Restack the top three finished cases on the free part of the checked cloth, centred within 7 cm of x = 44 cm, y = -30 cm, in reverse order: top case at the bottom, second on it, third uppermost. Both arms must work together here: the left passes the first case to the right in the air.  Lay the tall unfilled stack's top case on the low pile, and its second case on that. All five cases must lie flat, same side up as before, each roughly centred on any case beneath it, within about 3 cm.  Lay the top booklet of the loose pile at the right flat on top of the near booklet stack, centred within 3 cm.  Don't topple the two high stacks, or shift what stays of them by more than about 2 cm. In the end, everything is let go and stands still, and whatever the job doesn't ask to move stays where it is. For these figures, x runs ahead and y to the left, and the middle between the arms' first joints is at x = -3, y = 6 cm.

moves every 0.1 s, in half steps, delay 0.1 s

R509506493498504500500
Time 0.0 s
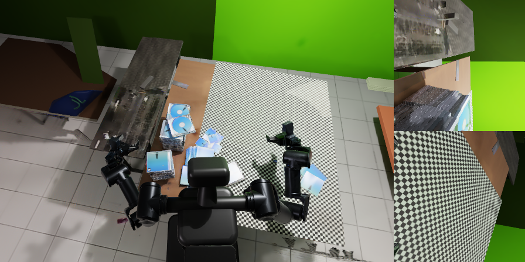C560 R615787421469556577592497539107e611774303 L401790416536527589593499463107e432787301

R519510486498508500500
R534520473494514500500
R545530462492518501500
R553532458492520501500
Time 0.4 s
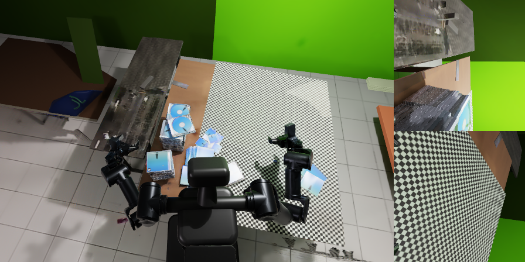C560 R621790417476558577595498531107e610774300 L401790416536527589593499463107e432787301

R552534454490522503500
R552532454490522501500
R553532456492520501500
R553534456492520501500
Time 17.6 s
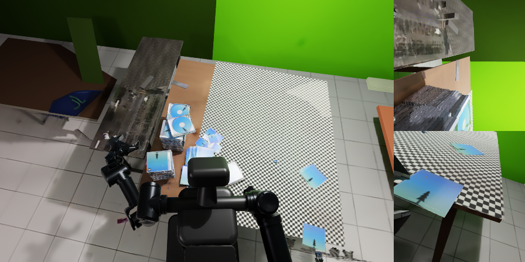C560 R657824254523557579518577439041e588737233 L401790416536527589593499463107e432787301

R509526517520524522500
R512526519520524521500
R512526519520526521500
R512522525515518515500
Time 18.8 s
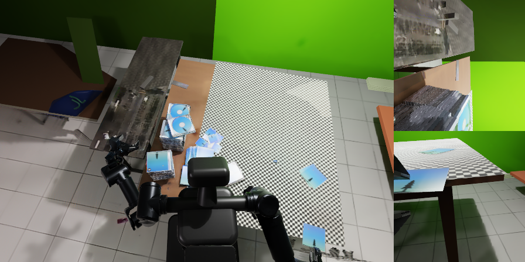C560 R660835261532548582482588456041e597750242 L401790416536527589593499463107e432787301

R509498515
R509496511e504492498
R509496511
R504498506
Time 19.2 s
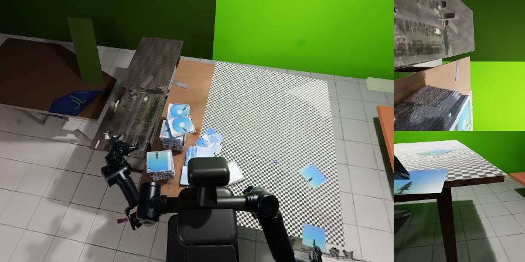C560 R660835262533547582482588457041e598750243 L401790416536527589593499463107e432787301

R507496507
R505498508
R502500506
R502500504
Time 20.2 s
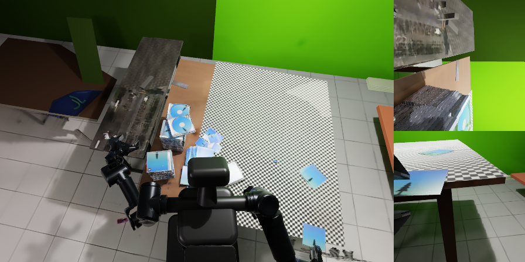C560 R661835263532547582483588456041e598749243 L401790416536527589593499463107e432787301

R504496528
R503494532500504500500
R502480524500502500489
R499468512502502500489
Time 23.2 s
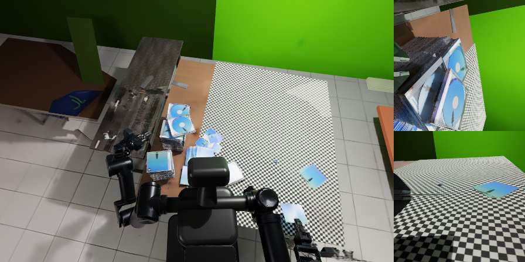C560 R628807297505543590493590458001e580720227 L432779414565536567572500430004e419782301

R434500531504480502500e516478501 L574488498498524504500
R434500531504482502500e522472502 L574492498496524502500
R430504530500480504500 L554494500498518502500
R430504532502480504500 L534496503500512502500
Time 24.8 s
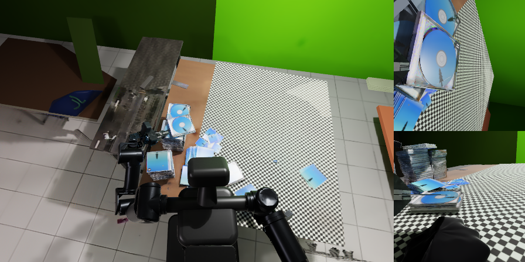C560 R576809322456534584509594467001e595720232 L455779414579541546550500413000e416780310

R433502537504482502500
R435502537504482504500e524540518
R435502539506480504500e526546522
R433504537506480502500
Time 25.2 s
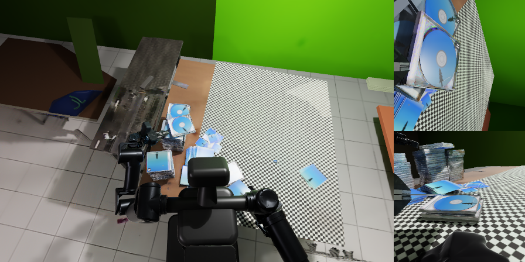C560 R563810329446531578512595471001e599727234 L455779414579541546550500413000e416780310

R433502539506480502500
R433502539506480504500
R433502539506480504500
R433504537506480502500
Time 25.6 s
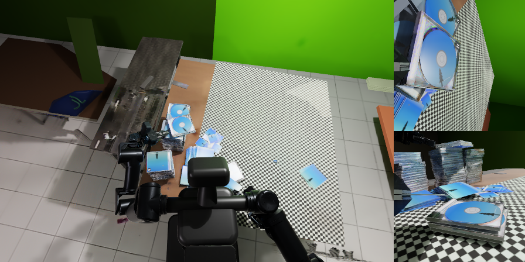C560 R550812335435528570515596475001e602737239 L455779414579541546550500413000e416780310

R435504537506480502500
R435504539506482502500
R435504539506482502500
R435504539506480504500
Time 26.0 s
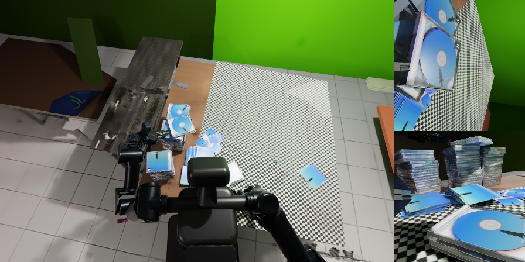C560 R537813342426526562517596479001e604749246 L455779414579541546550500413000e416780310

R435504539506480504500
R435506541506480502500
R435506541506482502500
R437504541506482502500e479564560
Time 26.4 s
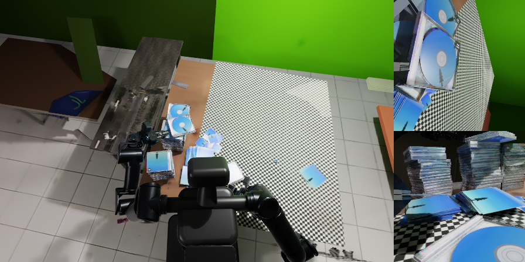C560 R523815348417524551518597484001e603762257 L455779414579541546550500413000e416780310

R435506541506482504500
R435506543506482504500
R437510543506482502500
R437510541506482502500
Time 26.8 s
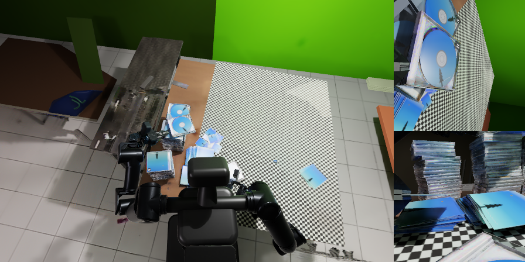C560 R511818354411521540518598489001e599773269 L455779414579541546550500413000e416780310

R449516534506486502500
R460522527504490502500
R477522518499496492514
R485518511495498482507
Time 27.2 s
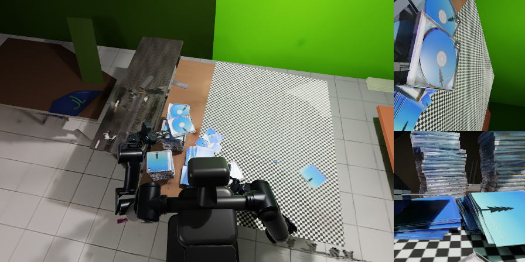C560 R502822359408521532520598492002e595780279 L455779414579541546550500413000e416780310

R489506507492500473511
R491500507489500467507
R494494504491500469513
R500494502492500471509
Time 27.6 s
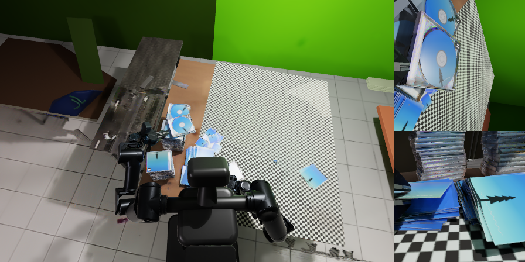C560 R501826360415544529541590485015e593781280 L455779414579541546550500413000e416780310

R520492496495500482508
R537490491499500492500
R533502491
R523490490
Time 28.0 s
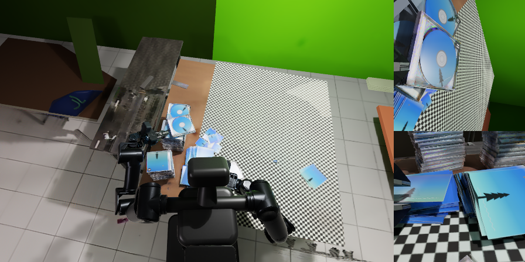C560 R505824359421554528551584482024e594780279 L455779414579541546550500413000e416780310

R521478492
R523480492
R519484492
R514490495
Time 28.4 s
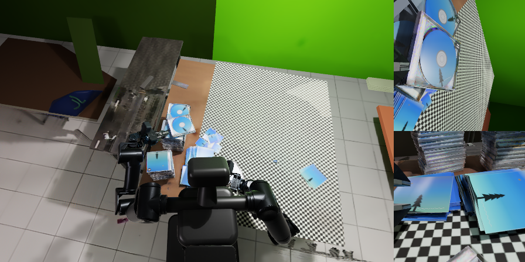C560 R509821357421555528552584482024e598778277 L455779414579541546550500413000e416780310

R508490497
R504490500
R504488500
R506488500
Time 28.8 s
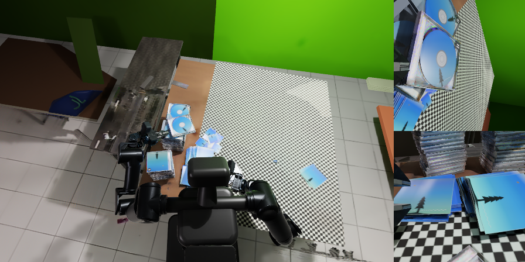C560 R510819357421555528552584482024e599777276 L455779414579541546550500413000e416780310

R506488500
R504488500
R502494500
hold
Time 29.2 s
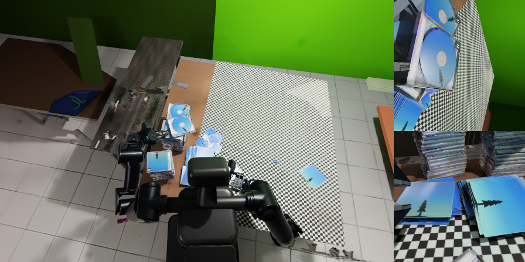C560 R511816356421555528552584482024e600776276 L455779414579541546550500413000e416780310

hold
hold
R503496512500500502500 L502500506
R502490522500500504500 L507500509
R503482544503498508500 L509500513
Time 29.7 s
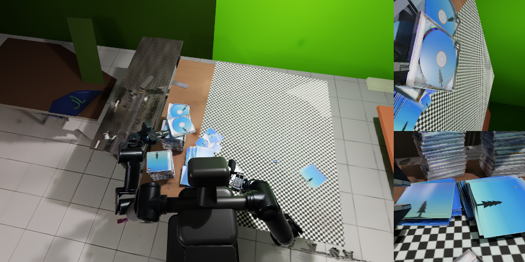C560 R511815358420553527550584482024e600777279 L456779415579542545550500413000e416780311

R503476558505496512500 L509500513
R504472570505496512500 L511500513
R504470572505496512500 L511500513
R502470572507496511500 L515500513
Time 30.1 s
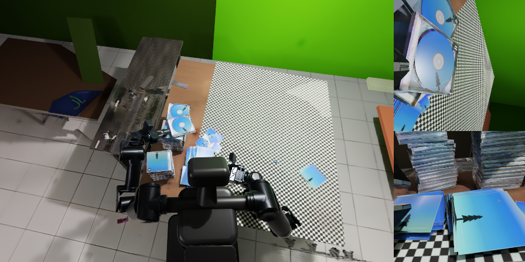C560 R511811368415547526544588484024e601779287 L457779417579542545550500413000e417780313

R502470570507496511500 L517500515
R499470568505496514500 L519500515
R500470570505496514500 L519498515
R500470570505496512500 L519498515
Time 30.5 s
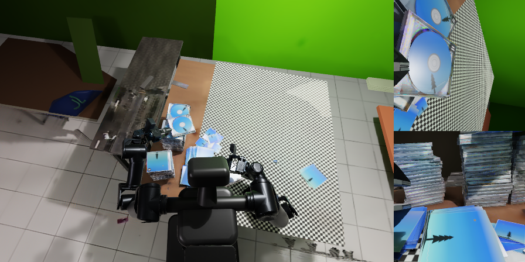C560 R512806381411538525536593488024e600780300 L460779420579542546550500413000e418780316

R500466570505496512500 L519500515
R497466568505496514500 L519500513
R497466568505496514500 L519500513
R495466569505496514500 L519498515
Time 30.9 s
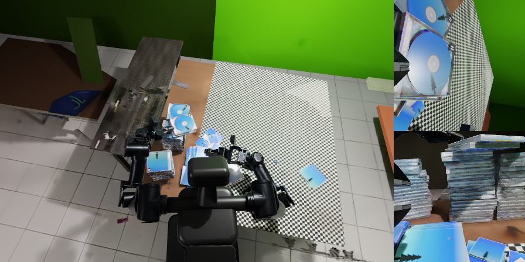C560 R512800393407529523527596491024e599780314 L464779423579542546550500413000e420780318

R495466569505496514500 L519500513
R493466569505496512500 L513498509
R493466569505496512500 L506498504
R493464569505496514500 L496496498
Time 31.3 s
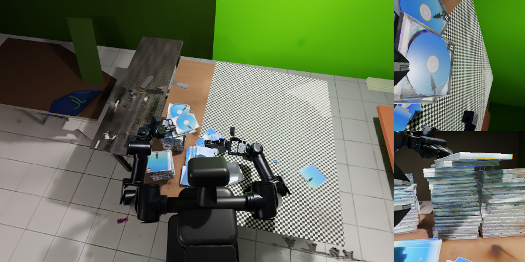C560 R511794408404518521517598494024e595777329 L466779425579542545550500413000e421780320

R493464569505496514500 L491494493
R491462567505496512500 L487490489
R489464561505496512500 L487492489
R491474543503498508500 L491494493
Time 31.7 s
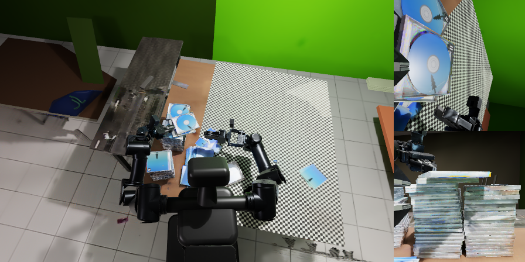C560 R510788420402508519508600497024e591771342 L464777423579541546550500413000e420779320

R489478533502498506500 L494496494
R488480527502498506500 L496496494
R486480525502498506500 L496498494
R490484521502498506500 L498498494
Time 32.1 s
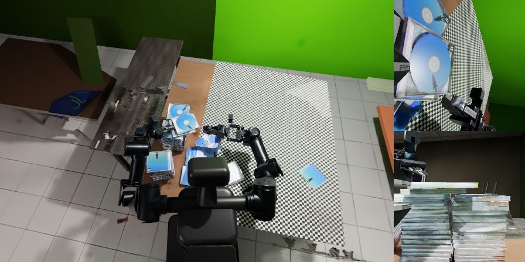C560 R509785425402505518504600498024e588767348 L463777423579541546550500413000e419779319

R489488517e498474528 L498498496
R493490511e504478520
R497496508502496500500 L498498496
R497494510 L496498494
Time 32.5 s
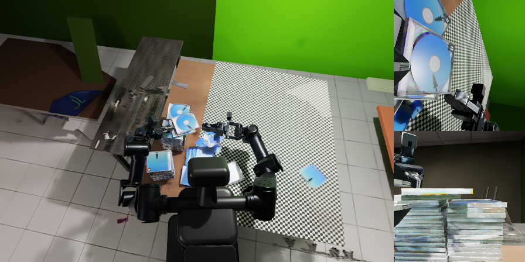C560 R508784428401502517502600499024e588763353 L463776422579541546550500413000e419779319

R491490513 L494498496
R489488511500498502500 L496498496
R493492507 L498498496
R494494504
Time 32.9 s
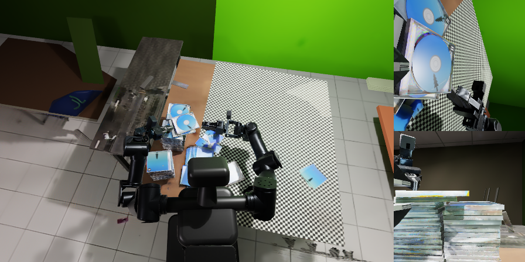C560 R507783430401501516501600499024e586761355 L462776422579541546550500413000e419779318

R496496500
R496498498
R496498498
R496498498
hold
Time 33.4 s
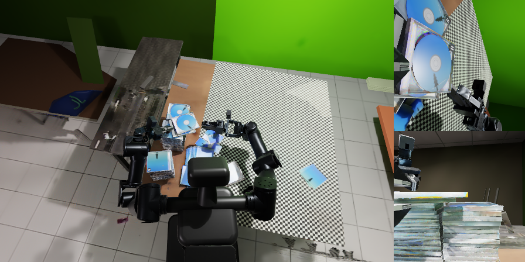C560 R507782430401501516501600499024e586761356 L462776421579541546550500413000e419779318

hold
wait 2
R492500501
R484500501
R470500500
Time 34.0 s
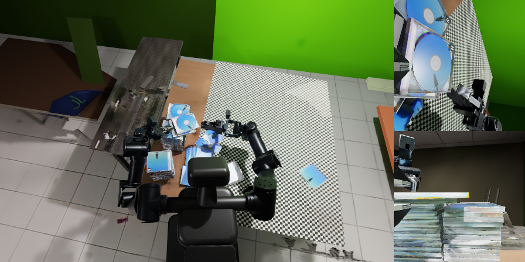C560 R505782430401501516501600500024e585761356 L462776421579541546550500413000e419779318

R462500499
R466498497500500502492
R474500498500500502492
R488500501500502502484
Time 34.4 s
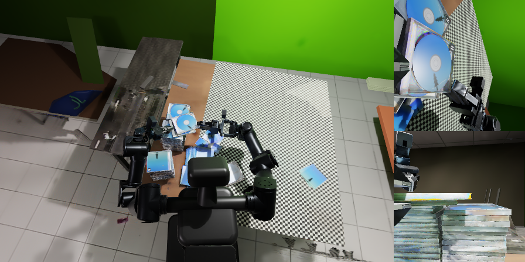C560 R499782430401501516501600500020e582762356 L462776421579541546550500413000e419779318

R496500500500502500488
R502482500498500500488
R504462500498500502490e518496497
R506458502500502502490e520496496
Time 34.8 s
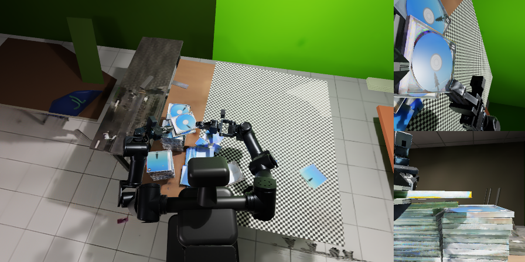C560 R498777430401499516499600499011e582762356 L462776421579541546550500413000e419779318

R508470501502500498490
R506484500
R506494502
R504496504
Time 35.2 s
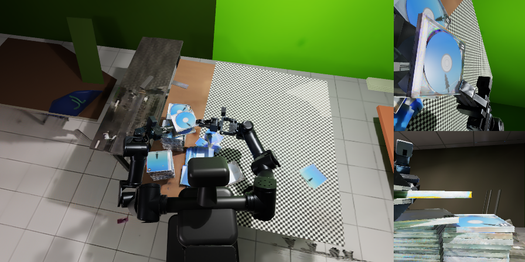C560 R498774430401500515500600500011e584762356 L462776421579541546550500413000e419779318

R504498504
R504498504
R504498502
R502498502
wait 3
R509496491 L489500493496498494514
R517492485 L479498488491496491506
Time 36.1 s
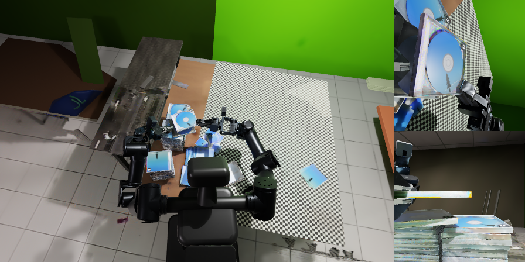C560 R499773430401500516500600500011e585762355 L462776421579541545550499414001e419779318

R534492469500502498490 L462500477483494483505
R543492458498502496490 L451498466478492478500
R550496452498502496490 L441500463474490476500
R552500450500502496490 L443500458474490476500
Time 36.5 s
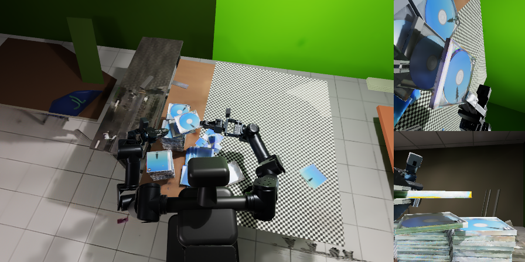C560 R506770423401502517502600499011e593766347 L453776414583536543552477418005e417780314

R552504448500502496490 L444502456474490478507
R552510448498502496490 L446502454474490476507
R552514448498502496490 L448500452474490476509
R552518448498502494490 L448502450474490476506
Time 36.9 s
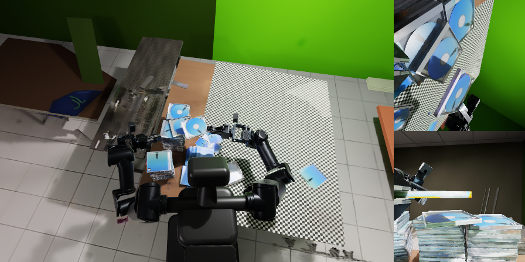C560 R517770413402504518504600500011e603768336 L443775404586529541550453428012e416779310

R552522450498502494490 L452504448474492476507
R550524450 L452506448472492476505
R550526450498502496490 L454506446472490476506
R548532450 L456506445472490476505
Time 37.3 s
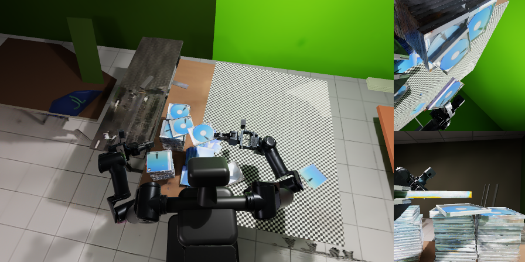C560 R527773403402507519506600499011e611768326 L434775393589521541543431442020e413778303

R548534450498502496490 L457508443472490476505e474486454
R548536450 L457510443472490478500e470480448
R546538452498502494490 L455514441472490478500
R544540452498502494490 L461514439472490476500
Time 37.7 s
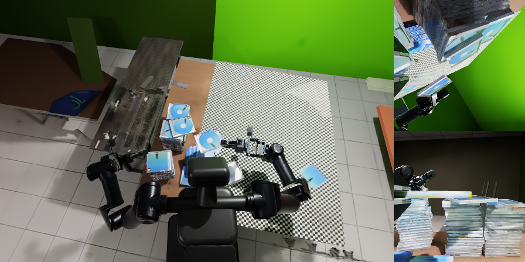C560 R535778395402508520508600499011e617767317 L428776383590514542533417456024e408775296

R544540452 L455522437470488478500
R545542454498502496490 L457526437470490478500
R543544456496504496490 L465530439470490476500
R543544454496502496490 L467534438468490476500
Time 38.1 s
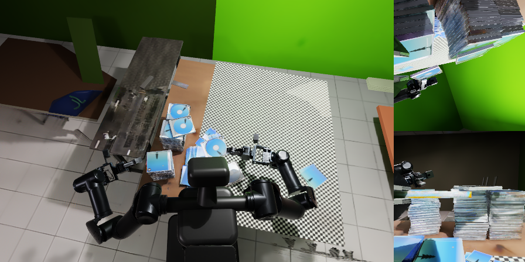C560 R544785387403511521511599498011e620765307 L421778370589506546519405475024e401768283

R543546454e517482459 L477532458477494484500e481466461
R543546458498502496490e519480462 L486528475485496491500
R541550457498502494490 L493524483487496493500
R539548457498502496490 L495520484489496491500
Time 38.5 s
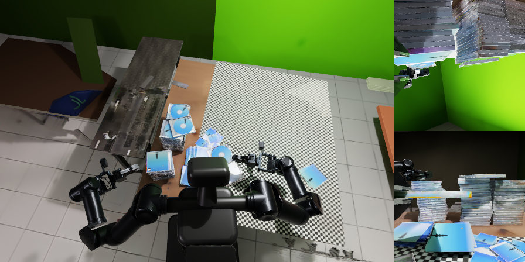C560 R553794378403514522513599497011e623763300 L417783363587503549510401489024e398762277

R537548457498502496490 L493518487491496491500e481470483
R537548459e514480471 L495518486489498491500e475462484
R537550459498502496490e516478475 L495528482486498495500
R539554457496502494490 L497522488492498495500
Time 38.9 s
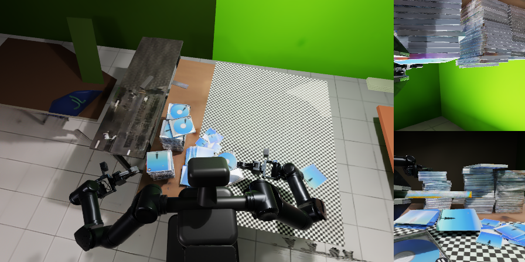C560 R561804370404516523516599497011e624760293 L416786360586501550503400496024e395758274

R535552459 L495518492494498494500e484476495
R533552463498502496490 L495518492494498494500e480468496
R520548472498500494505 L497518490492500499500
R509544481 L500510494
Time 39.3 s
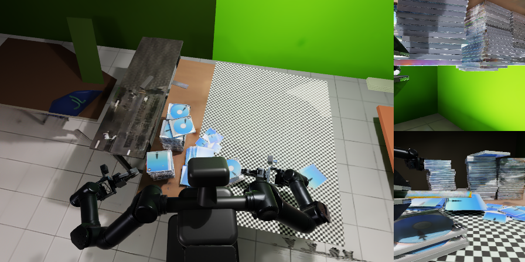C560 R567813364405519524518598497011e625759290 L415788359586499551500400499024e393754274

R497532492495500488514
R492524501494502478500 Le480468498
R490512501494500472510 Le476460498
R490510497489500467500 L502510494
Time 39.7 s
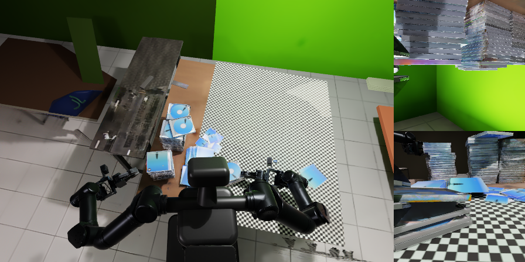C560 R567820363408531524530595493022e625759289 L415788359586499551500400499024e391752273

R496506496491500469508
R502504496494500470508 L500498504
R525504488494500480507 L498498504e484472501
R543500485497498490500 Le482468501
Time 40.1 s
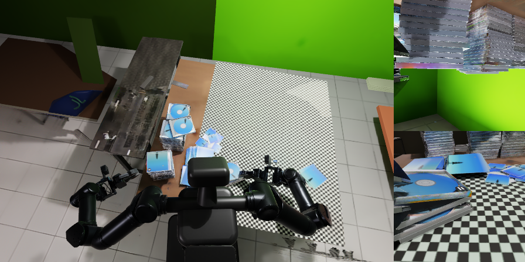C560 R567821363417552522550586487030e625757287 L415789359586500551500400500024e390750273

R535504487 L502504496
R525492492
R523482490
R523480492
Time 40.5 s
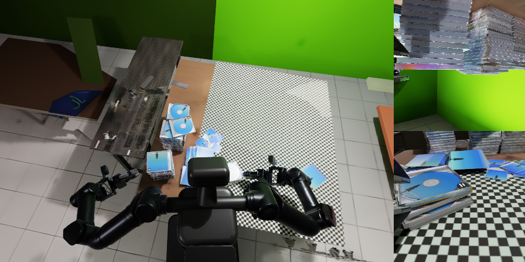C560 R574819361419554521553584487032e628753286 L415789359586500551500400500024e389747274

R517486491
R509492493 Le492484501
R506492494e512480497 Le492486501
R504490496e512478499
